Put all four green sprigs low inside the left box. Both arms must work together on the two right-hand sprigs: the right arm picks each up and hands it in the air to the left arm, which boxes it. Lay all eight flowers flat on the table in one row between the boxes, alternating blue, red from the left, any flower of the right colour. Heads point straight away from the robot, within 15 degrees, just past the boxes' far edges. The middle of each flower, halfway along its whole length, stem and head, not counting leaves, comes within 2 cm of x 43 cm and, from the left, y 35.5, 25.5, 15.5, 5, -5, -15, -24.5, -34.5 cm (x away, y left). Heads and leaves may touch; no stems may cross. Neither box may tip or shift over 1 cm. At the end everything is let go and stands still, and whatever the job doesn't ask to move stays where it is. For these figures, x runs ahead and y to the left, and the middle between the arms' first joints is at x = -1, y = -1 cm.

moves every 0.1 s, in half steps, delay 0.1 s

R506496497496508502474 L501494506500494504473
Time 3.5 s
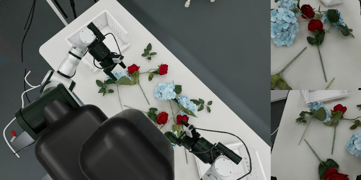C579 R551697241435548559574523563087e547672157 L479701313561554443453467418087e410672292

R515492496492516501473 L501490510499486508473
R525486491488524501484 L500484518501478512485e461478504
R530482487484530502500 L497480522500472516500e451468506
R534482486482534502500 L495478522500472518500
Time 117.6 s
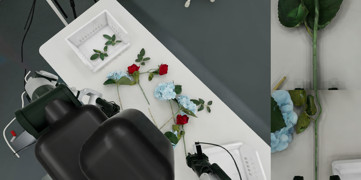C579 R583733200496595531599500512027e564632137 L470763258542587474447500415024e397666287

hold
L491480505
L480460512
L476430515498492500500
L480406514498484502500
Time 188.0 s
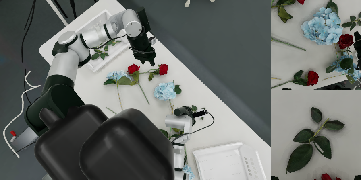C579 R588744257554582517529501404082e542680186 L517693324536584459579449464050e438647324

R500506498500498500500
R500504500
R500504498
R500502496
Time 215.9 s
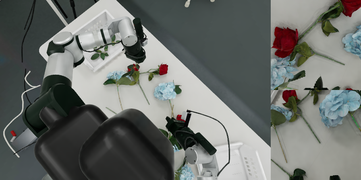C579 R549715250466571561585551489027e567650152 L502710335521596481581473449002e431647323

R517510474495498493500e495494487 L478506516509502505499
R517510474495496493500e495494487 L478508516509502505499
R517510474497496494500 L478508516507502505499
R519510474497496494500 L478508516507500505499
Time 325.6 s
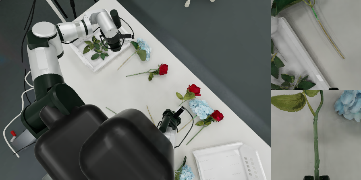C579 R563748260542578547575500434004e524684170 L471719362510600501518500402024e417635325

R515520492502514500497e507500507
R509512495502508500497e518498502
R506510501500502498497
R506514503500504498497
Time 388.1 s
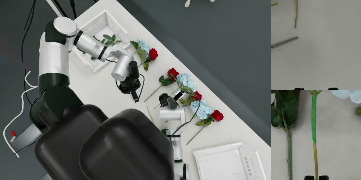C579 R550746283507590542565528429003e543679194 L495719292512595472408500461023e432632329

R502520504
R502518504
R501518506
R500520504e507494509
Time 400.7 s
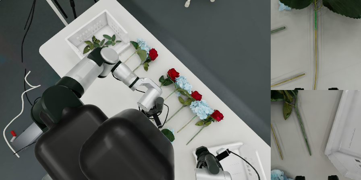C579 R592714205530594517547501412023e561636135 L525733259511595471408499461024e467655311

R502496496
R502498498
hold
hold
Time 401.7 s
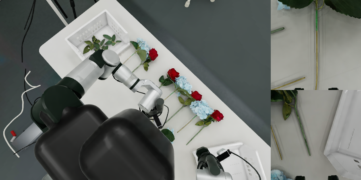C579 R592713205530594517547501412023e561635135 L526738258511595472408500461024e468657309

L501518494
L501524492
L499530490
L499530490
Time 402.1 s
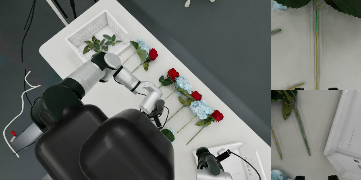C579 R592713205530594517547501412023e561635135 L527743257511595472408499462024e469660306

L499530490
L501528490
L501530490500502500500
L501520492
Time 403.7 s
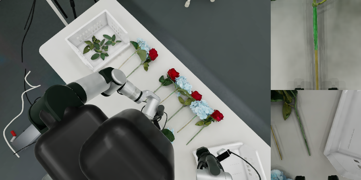C579 R592713205530594517547501412023e561635135 L530762251511595472407500463024e473668292

L498504498
L496502498500500500477
L496500498498500500477
L498500498498500502489
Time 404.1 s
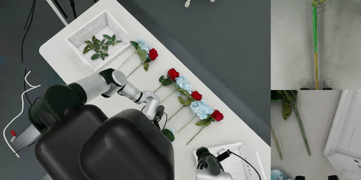C579 R592713205530594517547501412023e561635135 L529763251511595472407500463002e474668291

hold
hold
hold
L500482500
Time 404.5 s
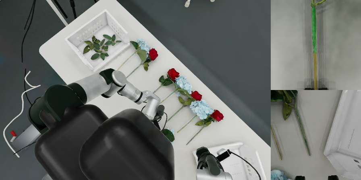C579 R592713205530594517547501412024e561635135 L529763251510595471407499463003e474668291

L500462500
L504446502
L504440504
L504446502
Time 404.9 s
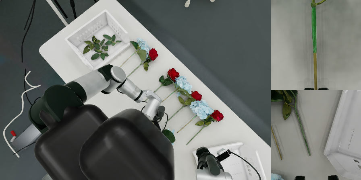C579 R592713205530594517547501412024e561635135 L529756250510595471407498463003e473666295

L504456502
L502476502
L504492504
L502500504
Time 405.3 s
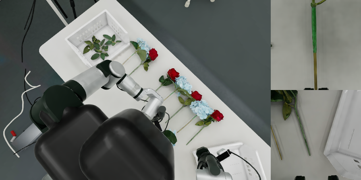C579 R592713205530594517547501412024e561635135 L529749250510595471407499463003e472663300

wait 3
L502474502500492498499
L502448500500484498499
L504418500500474498499
L504400502500468500499
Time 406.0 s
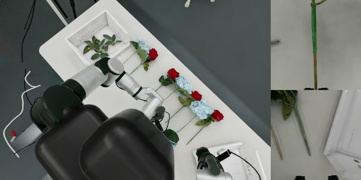C579 R592713205530594517547501412024e561635135 L529742251513595473411499454003e471661303

L512408518500466498499
L520422533500464498499e485488522
L518456536500474498499e486496513
L515484526500486498499
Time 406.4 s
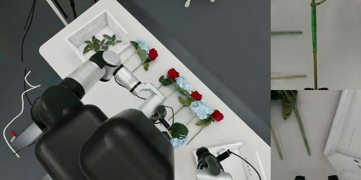C579 R592713205530594517547501412024e561635135 L532724255519595477425499434003e469657308

L509498525500488502499
L513496526500488500499
L513494528500488500499
L513494528500488500499
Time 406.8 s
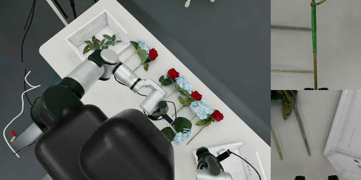C579 R592713205530594517547501412024e561635135 L534723261522595479432499427003e468657310

L511494523500488500499
L511498523500490500499
L513500526500490500499
L513500528500490500499
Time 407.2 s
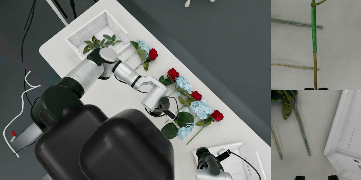C579 R592713205530594517547501412024e561635135 L536722265523595481437499422003e468656310

L513498526500490500499
L513500526500490500499
L515500526500490500499
L515500526500490500499
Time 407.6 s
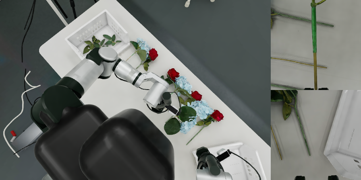C579 R592713205530594517547501412024e561635135 L539722271524596482442499418003e468655311

L513498524498490498499e496506498
L511498523498490500499e494506497
L509502527500490502499
L511502525500490500499
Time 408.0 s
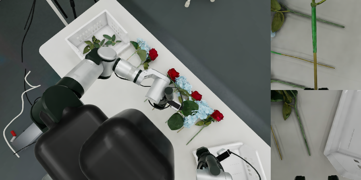C579 R592713205530594517547501412024e561635135 L542722276526595484448499414003e467655311

L514500522500490500499
L515500524500490500499
L515498524500490500499
L514498522498490498499
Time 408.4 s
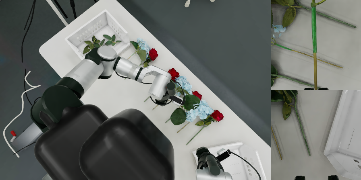C579 R592713205530594517547501412024e561635135 L544722282526596487455500411003e468655311

L514498520498492498499
L512500521500490500499
L511500525500490500499
L511498525500490500499
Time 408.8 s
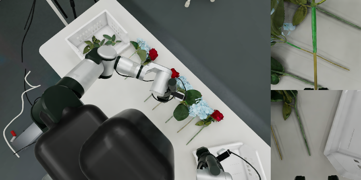C579 R592713205530594517547501412024e561635135 L546722287527595488461500408003e468654311

L511500525498490500499
L511500525498490500499
L511500525500490500499
L513498524500490498499
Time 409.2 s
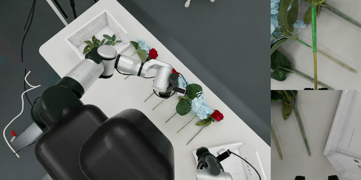C579 R592713205530594517547501412024e561635135 L548723294528596490469500405003e469654312

L512498518500492498499
L506498521500492500499
L503498525500490500499
L503500527498490500499
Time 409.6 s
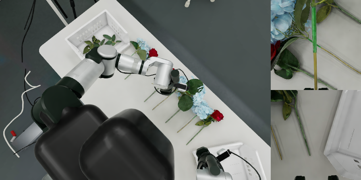C579 R592713205530594517547501412024e561635135 L549722298529595492474500404003e469653312

L502500530500490500499
L500500530500488500499
L502498530500488498499e494506499
L502500530500490498499
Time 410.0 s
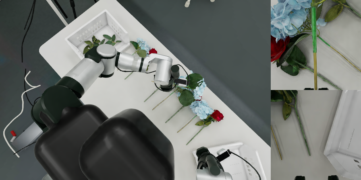C579 R592713205530594517547501412024e561635135 L550722304529595494481500402003e469653312

L498504520500492500499
L492502517500492500499
L487502523498488500499
L485502526500486500499
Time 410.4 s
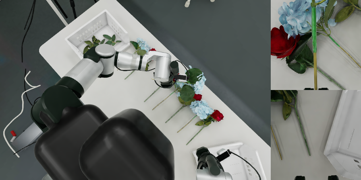C579 R592713205530594517547501412024e561635135 L549722310530595497489500401003e467653313

L485502524500488500499
L485502524500488500499
L485502526500486500499
L490502515500492500499
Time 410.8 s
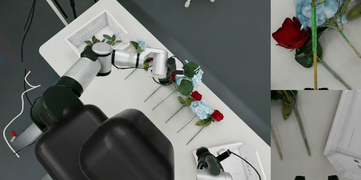C579 R592713205530594517547501412024e561635135 L546722314530595499497500400003e464653314

L483502508500492500499
L475500505498490500499
L469502506500488500499
L469502506500488500499
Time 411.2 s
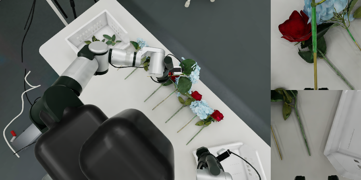C579 R592713205530594517547501412024e561635135 L543722316531595501505500400003e461653316

L469504504500490502499
L469502506500488502499
L477502503500492500499
L476504501500492500499
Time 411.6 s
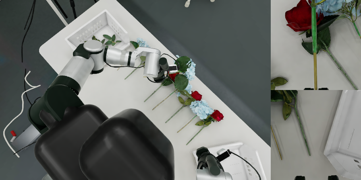C579 R592713205530594517547501412024e561635135 L537722317530595504512500401003e455654317

L472504499500490500499
L468506496500490500499
L468506496500490500499
L468506496500488500499
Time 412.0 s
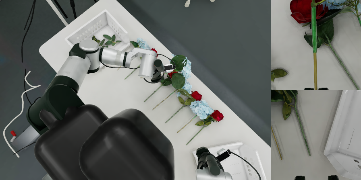C579 R592713205530594517547501412024e561635135 L532722317530595506519500402003e450655318

L468504498500488500499
L468504496500490502499
L480504498500494502499e483512494
L484512498500492500499e485516490
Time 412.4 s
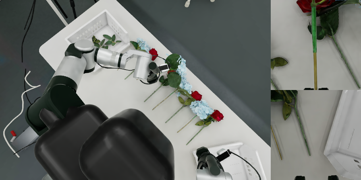C579 R592713205530594517547501412024e561635135 L526723317529595508527500404003e445656318

L482520496498488500499
L479524493498488500499
L481524494500486500499
L479524493500486500499
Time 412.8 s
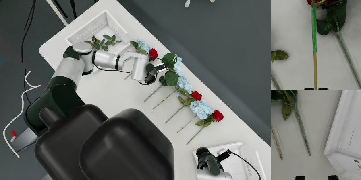C579 R592713205530594517547501412024e561635135 L522726317528595511535500406003e442658317

L483520492498490500499
L491524493498492500499
L496528496500492500499
L497532494498490500499
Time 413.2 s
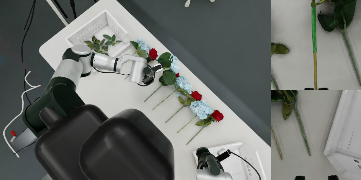C579 R592713205530594517547501412024e561635135 L520730317528595513542500409003e440660315

L497532494498490500499
L496532496500490500499
L496534496500490500499
L497534494498490502499
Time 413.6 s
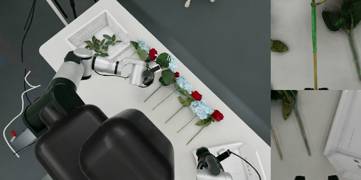C579 R592713205530594517547501412024e561635135 L519736317527595516549500413003e441663313

L497524494498492502499
L499524494500494500499
L498528496500492500499
L497534494498490500499
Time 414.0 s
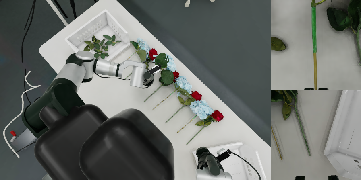C579 R592713205530594517547501412024e561635135 L519741317526595517554501416003e442666310

L500532496498490500499e505522476
L499532494498492500499
L499532494500492500499
L498526496500492500499
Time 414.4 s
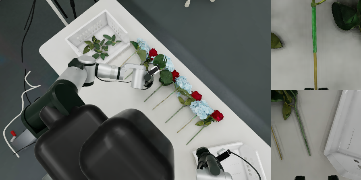C579 R592713205530594517547501412024e561635135 L519747317525595519560500420003e443669306

L501524494
L500526496498496500499
L498526496
L499522494500496500499
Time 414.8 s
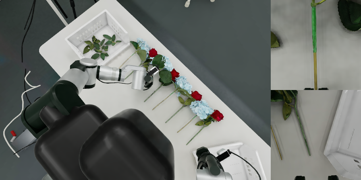C579 R592713205530594517547501412024e561635135 L519752317524595519563500422003e444671304

L499516494
L499516492
L498516496
L499518494
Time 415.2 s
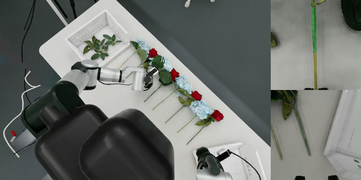C579 R592713205530594517547501412024e561635135 L519755317524595520564500423003e445672303

L499516494
L501514494
L500514496
L500512496
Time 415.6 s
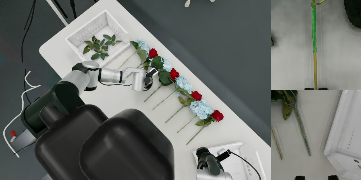C579 R592713205530594517547501412024e561635135 L519758317524595520564500424003e446672302

L500506496
L501506494
L503508494
L501510494
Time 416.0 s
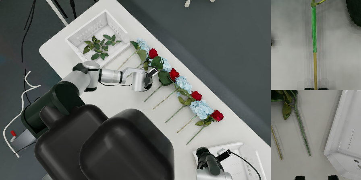C579 R592713205530594517547501412024e561635135 L519759317524595520564500424003e446673301

L500508496
L502506496
L502506496
L502506496
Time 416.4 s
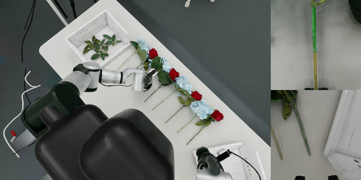C579 R592713205530594517547501412024e561635135 L518761317523595520564500424003e447673301

L502508496
L503508494
L503506494
L502506496
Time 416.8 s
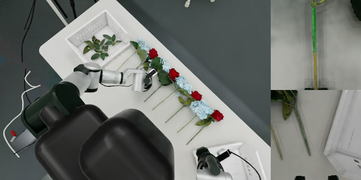C579 R592713205530594517547501412024e561635135 L518762317524595520564500424003e447673300

L502506496
L502506496
L502504496
L502502496
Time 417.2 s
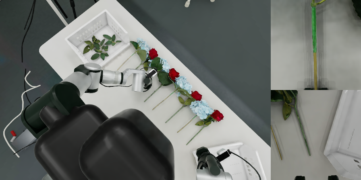C579 R592713205530594517547501412024e561635135 L518763317524595520564500424003e448674300

L503500494500500500523
L503500494500500500523
L502500496498500500516
hold
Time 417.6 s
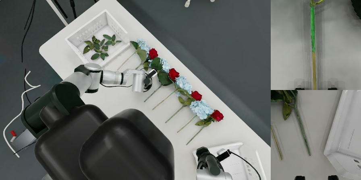C579 R592713205530594517547501412024e561635135 L519763317524595520564500423024e448674300

hold
hold
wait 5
R492484517500498500526 L493476495
R482470534500496500526 L485452490
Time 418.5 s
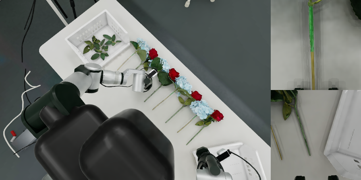C579 R592712205530594517547501412035e562635136 L519761316524595519564499423024e446673301

R471452559502490498515 L469426506502500500526
R463442572502488498500 L455410521502500500526
R460434582504486498500 L449402536502498500515
R460432584504486500500 L447406542
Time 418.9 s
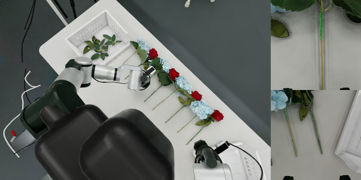C579 R586703216530594519552501415049e566637142 L513746318524595519564500423049e437669307

R460432582504488500500 L446406546502498498500e436460531
R460430584504488498500e536524585 L446406548e437458525
R458432584502486498500 L446408546500496500500
R458432586504486498500 L448406548
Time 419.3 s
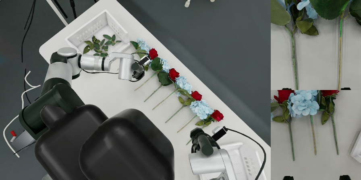C579 R578689233528593523559502419049e574641157 L503726326525595520565499424050e424660314

R460434582504486498500 L446404546
R463436578502486500500e531468598 L446404548504498500500
R476458550502492500500e523454559 L462434534
R493478521 L478464520e480480502
